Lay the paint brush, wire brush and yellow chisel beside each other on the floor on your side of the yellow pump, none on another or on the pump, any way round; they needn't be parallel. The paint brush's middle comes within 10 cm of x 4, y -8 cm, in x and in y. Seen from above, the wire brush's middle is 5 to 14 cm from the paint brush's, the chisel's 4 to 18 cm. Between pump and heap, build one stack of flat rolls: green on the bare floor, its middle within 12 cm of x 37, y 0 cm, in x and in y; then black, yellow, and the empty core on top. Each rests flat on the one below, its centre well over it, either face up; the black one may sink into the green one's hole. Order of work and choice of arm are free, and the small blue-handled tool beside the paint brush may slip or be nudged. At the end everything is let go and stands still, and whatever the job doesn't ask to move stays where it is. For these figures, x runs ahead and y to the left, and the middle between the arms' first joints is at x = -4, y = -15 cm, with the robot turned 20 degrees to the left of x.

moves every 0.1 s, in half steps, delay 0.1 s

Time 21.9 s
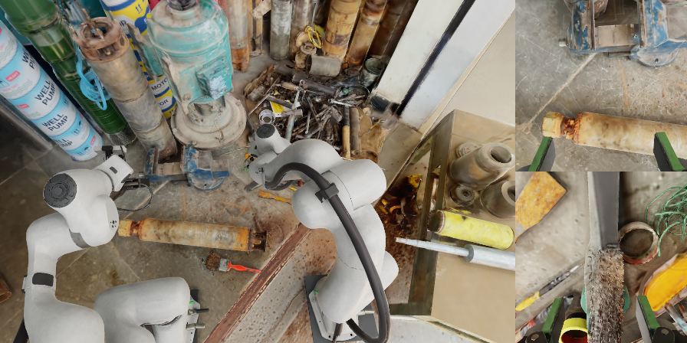C561 R510782406513599508453500588064e539645317 L390700352496587548600501508085e419657204

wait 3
R497516507
R495532515
R496546518
R498558519
R496562522
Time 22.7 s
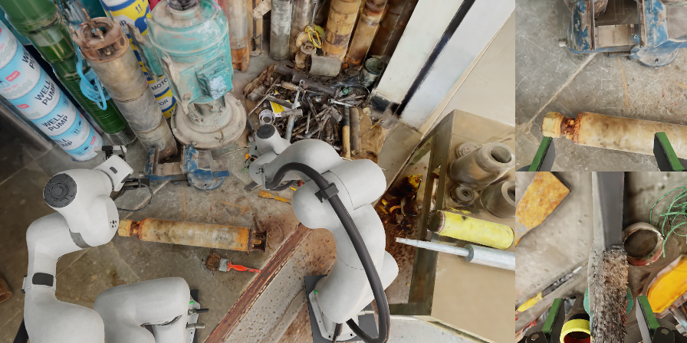C561 R511783406514599507453501588064e539645317 L390700352496587548600501508085e419657204

R495556524
R496550527
R496544529
R496540529
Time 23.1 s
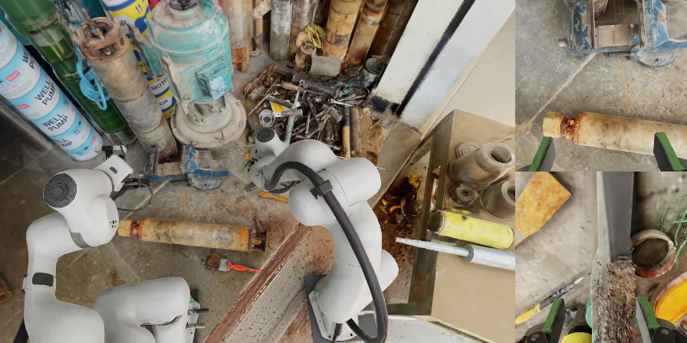C561 R511789405514599506452502588064e537648319 L390700352496587548600501508085e419657204

R497540530
R497540530
R497540530
R498538528
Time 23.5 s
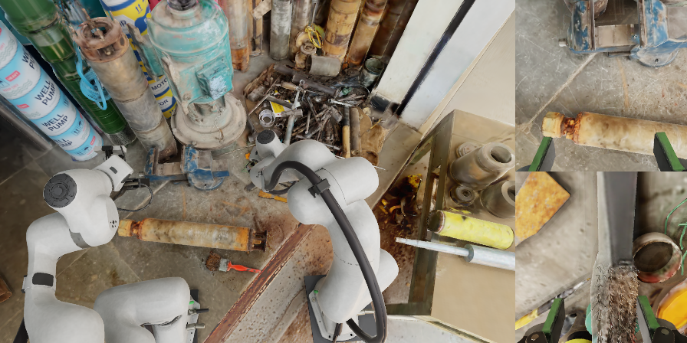C561 R511791405514599506452501588064e537649320 L390700352496587548600501508085e419657204

R496534529
R496530529
R496528529
R496528529
R496528529
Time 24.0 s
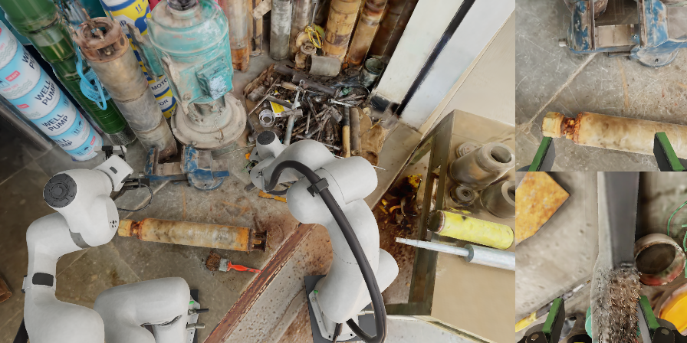C561 R511792405514599506452501588064e536650322 L390700352496587548600501508085e419657204

R497528525
R499524517
R497514507
R496502500
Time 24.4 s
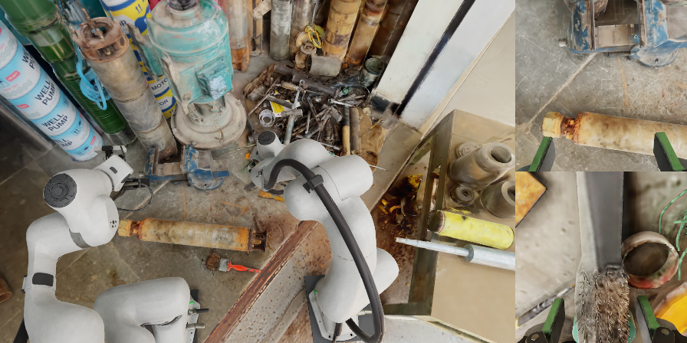C561 R512796409514599507453500588064e535652324 L390700352496587548600501508085e419657204

R494492495
R496488494
R499488493
R503490493
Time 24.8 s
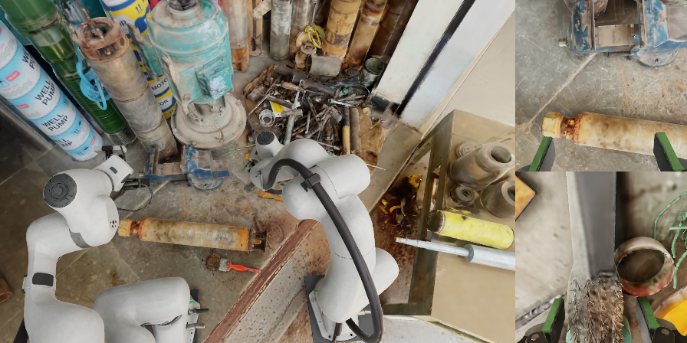C561 R510797410514599508452500588064e535653325 L390700352496587548600501508085e419657204

R503490493
R503490493
R504490491
R504492491
R505496489
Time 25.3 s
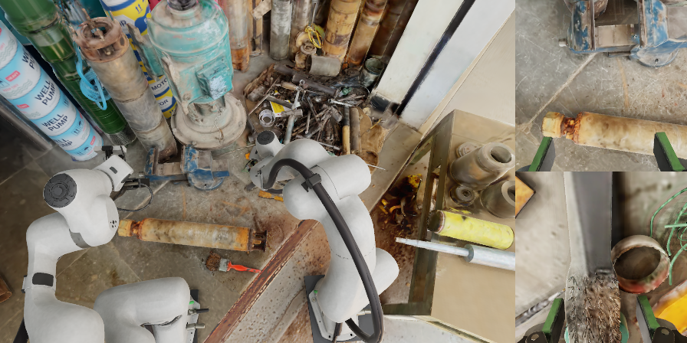C561 R510795410513599508452499588064e535653325 L390700352496587548600501508085e419657204

R505498489
R502500490
R503500495
hold
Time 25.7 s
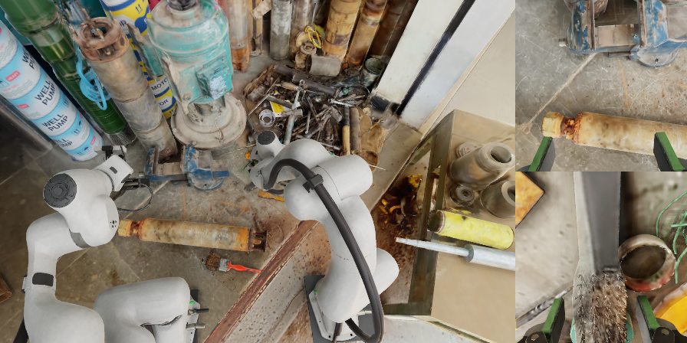C561 R511795408513599507453500588064e535652324 L390700352496587548600501508085e419657204

hold
hold
hold
R499500502500502500460
R499500502500502500460
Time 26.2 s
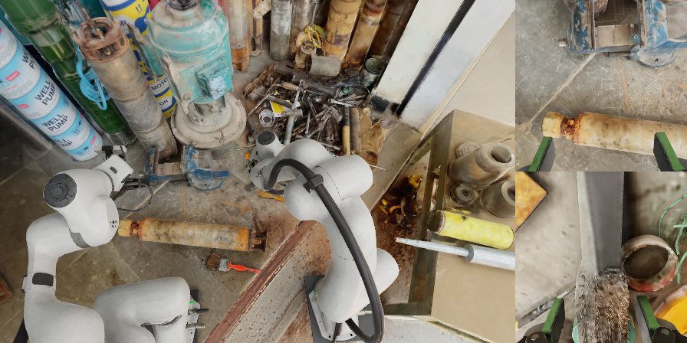C561 R511795408513599507453500588063e535652324 L390700352496587548600501508085e419657204

R499500502500502500460
R499500502500502500460
R498500504500502500460
R498500504500502500460
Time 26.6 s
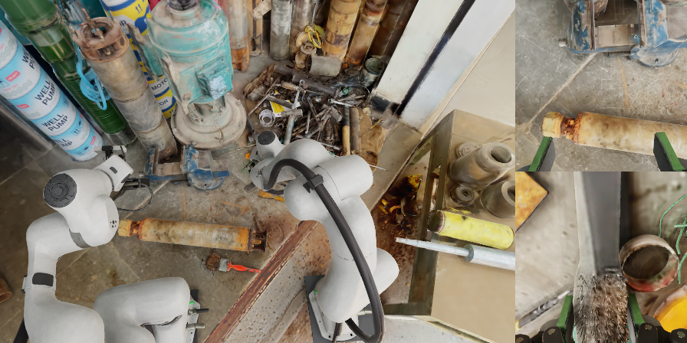C561 R511795408513599507453500588045e535652324 L390700352496587548600501508085e419657204

R498500504500502500460
hold
hold
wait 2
R498468504
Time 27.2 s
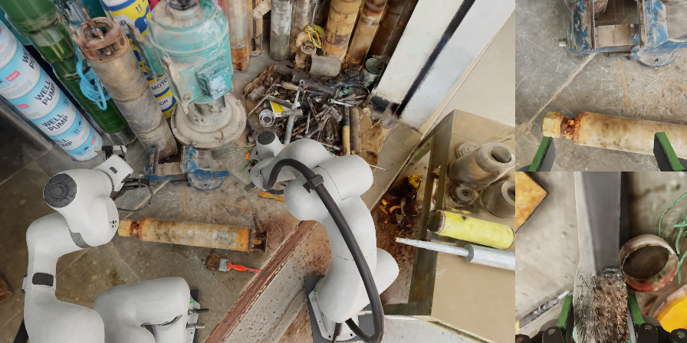C561 R511795408513599507453500588045e536652324 L390700352496587548600501508085e419657204

R498436504
R497394501
R499362497
R493352472502502501490
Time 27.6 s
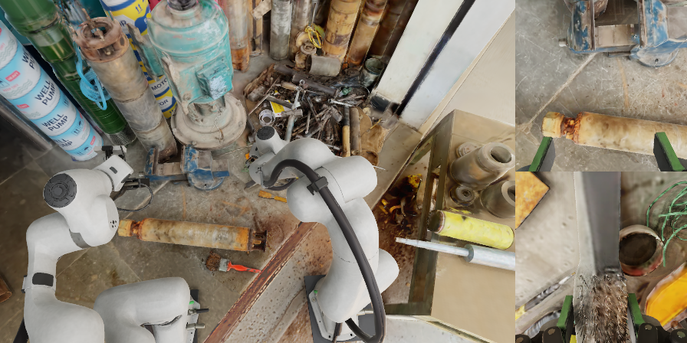C561 R511785409514599506455501589045e538647319 L390700352496587548600501508085e419657204

R486356449502504501490
R478396424502506501490
R474436404502510501490
R474466398503510499490
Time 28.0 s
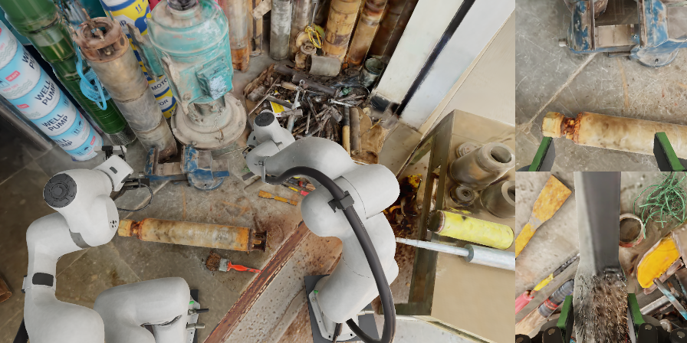C561 R507765403512599505458500591045e544639309 L390700352496587548600501508085e419657204

R475488396501512498490
R479496398503512499490
R479498402503512499490
R479496402504512500490
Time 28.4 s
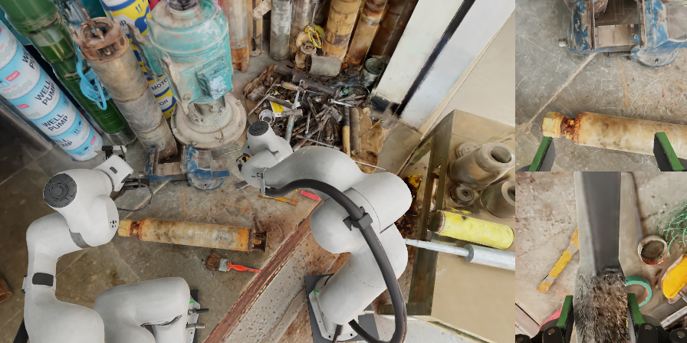C561 R502764390512599503465502594045e547636301 L390700352496587548600501508085e419657204

R478494404504512500490
R476494403504512500490
R476494403506512501490
R476494403506512501490
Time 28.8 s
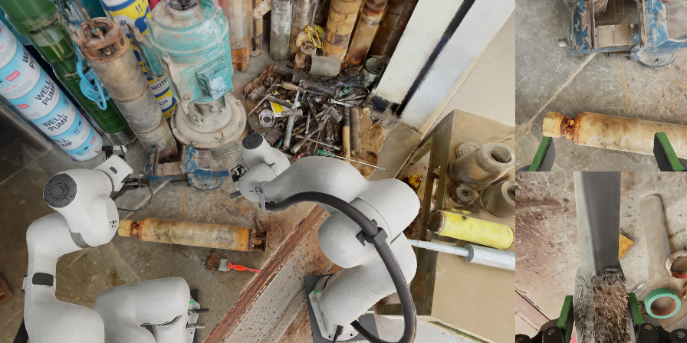C561 R497764374512599501473503596045e550633294 L389700352496587548600501508085e419657204

R476494403505512503490
R474494404505512503490
R474494404505512504490
R471494405505512504490
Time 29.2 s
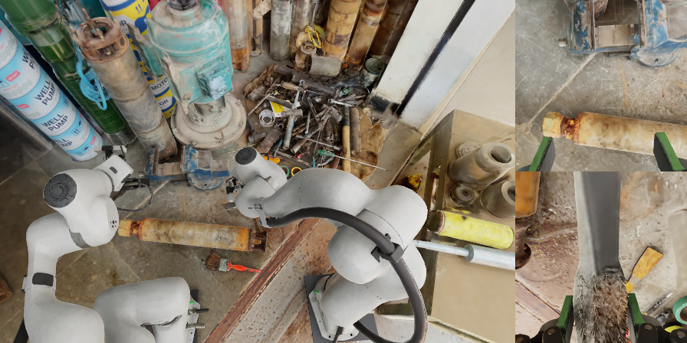C561 R493764360513599500480502598045e552632288 L389700352496587548600501508085e419657204

R470494403504512506490
R468494402504514506490
R468494402504514506490
R468494402504514506490
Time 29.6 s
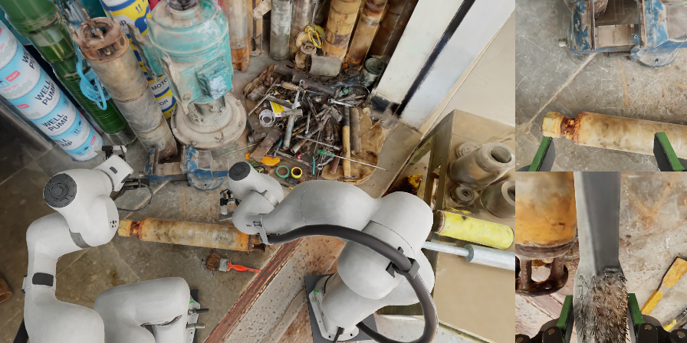C561 R488764346512599500488502599045e555631283 L389700352496587548600501508085e419657204

R467494404504514506490
R469494404504514506490
R469494404504514506490
R469492404503514508490
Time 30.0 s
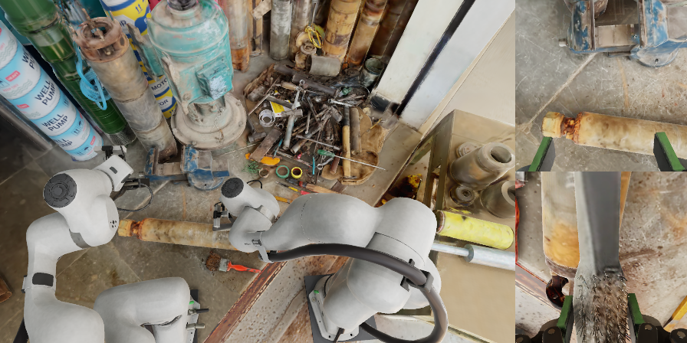C561 R483764332512599499495502600045e557630279 L389700352496587548600501508085e419657204

R468492406503514508490
R468492406503514508490
R468494406506514507490
R468494406506514507490
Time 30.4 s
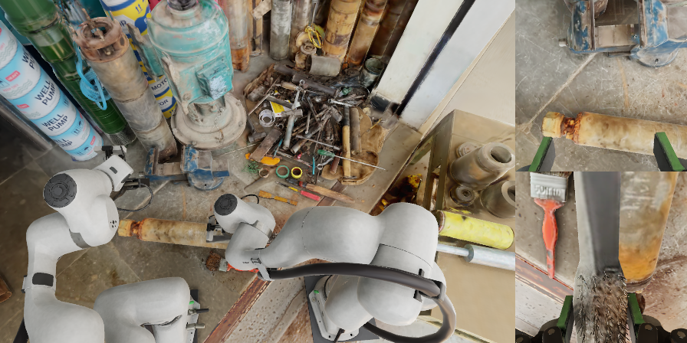C561 R478764318510599498503502600045e558630275 L389700352496587548600501508085e419657204

R468496406505516509490
R468496406503516508490
R467496410503514508490
R468508412505514509490
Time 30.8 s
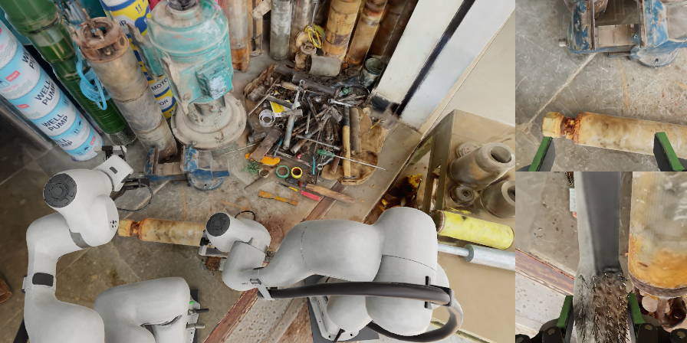C561 R473764303510599498511501599045e559630273 L389700352496587548600501508085e419657204

R465518413505514509490
R466528416505514509490
R469552429503510508490
R470574440501508507490
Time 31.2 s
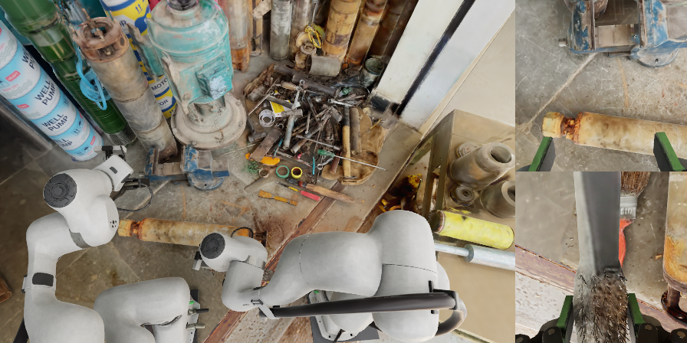C561 R470766291508600500518499598045e557630272 L389700352496587548600501508085e419657204

R472592450497508505490
R477606465498506504490
R480610477
R483604485
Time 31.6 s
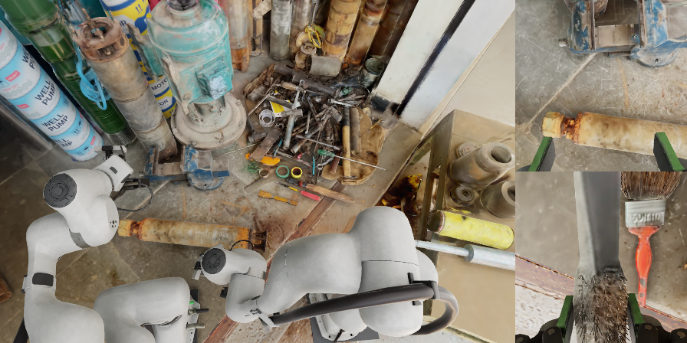C561 R468778286506600499523499597045e549632275 L389700352496587548600501508085e419657204

R485588489
R485572493
R485558500
R481548502
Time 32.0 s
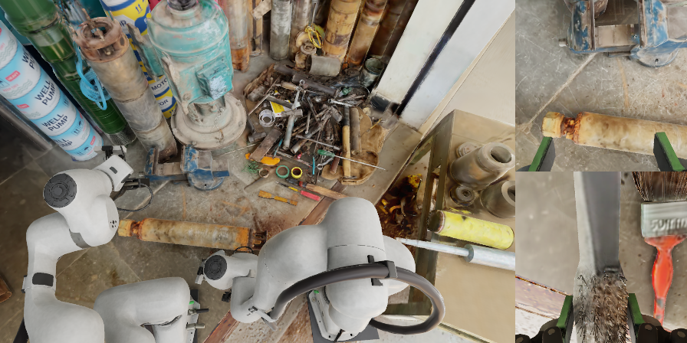C561 R469789284507600499523499597045e538634280 L389700352496587548600501508085e419657204

R479542502
R480538500
R481536498
R482534496
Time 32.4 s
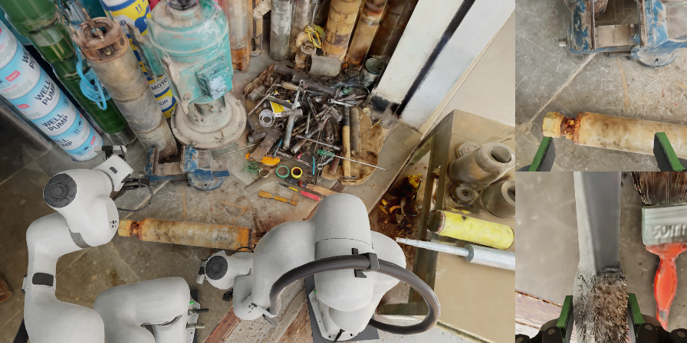C561 R469793285507600499523499597045e534636283 L389700352496587548600501508085e419657204

R481534493
R482534492
R482528492
R482522492
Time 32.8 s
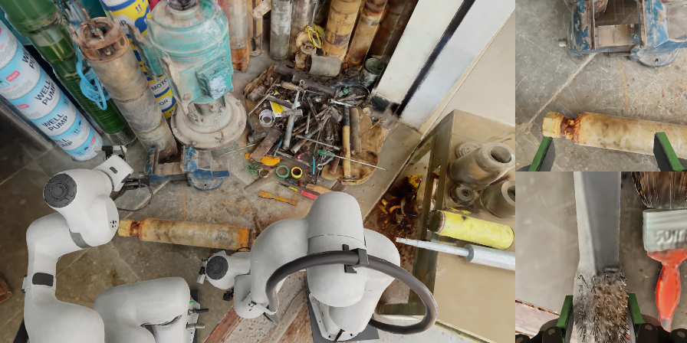C561 R468795285507600499523499597045e531637285 L389700352496587548600501508085e419657204

R484518492
R483514494
R484514492500496504490
R484514492
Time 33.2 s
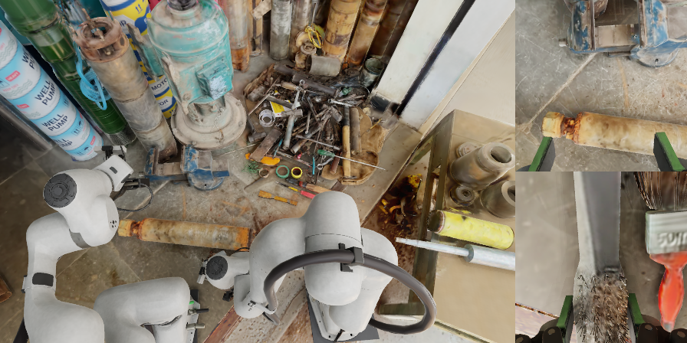C561 R468796285507600499523499597045e530638285 L389700352496587548600501508085e419657204

R488514492498498504514
R492512494499498502514
R496506498500500500514
R497502501500500500509
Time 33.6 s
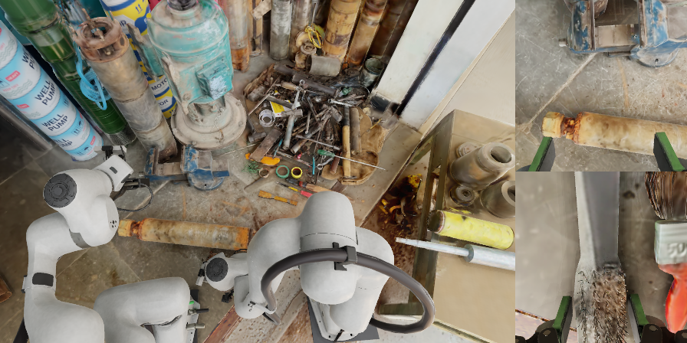C561 R466798284505600499522500598059e528639286 L389700352496587548600501508085e419657204

hold
hold
R504498502
R504498502
R504498502
R504498502
R504498502
R504498502
R504498502
R504498502
R504498502
R504498502
R504498502
R504498502
R504498502
R504498502
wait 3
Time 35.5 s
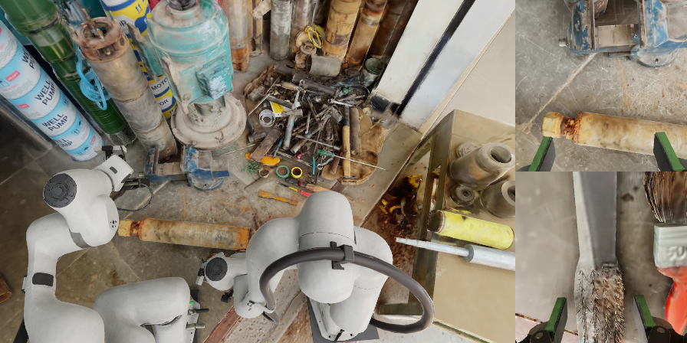C561 R466798284505600499522500598059e529638286 L389700352496587548600501508085e419657204

hold
R501464498
R501430498
R504390506
R508358517
R521352545505496503471
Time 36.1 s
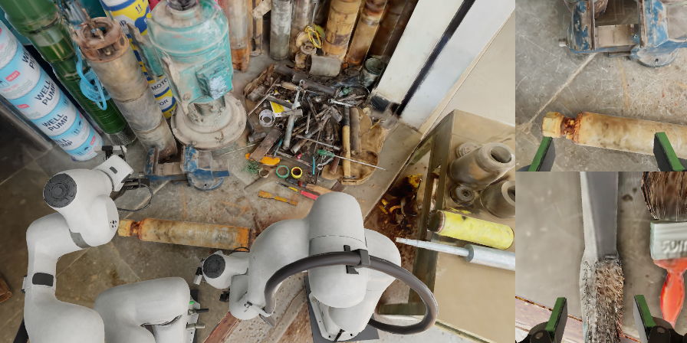C561 R465788285506600497522502598059e537635282 L389700352496587548600501508085e419657204

R533358566505494503471
R542396581505494504473
R546432587503494503487
R543460584
